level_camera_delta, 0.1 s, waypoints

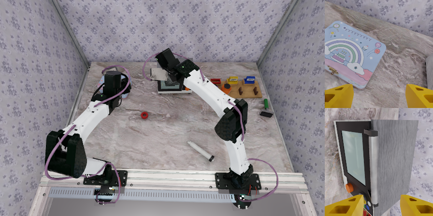R 25 669 607, -5 73 68, -1 -68 73, 36. L -226 704 585, -5 53 85, 95 -22 20, 50. Camera 906, -2 85 53, 100 2 0

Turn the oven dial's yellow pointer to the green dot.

R497513503515498501506 L500500500501500499501
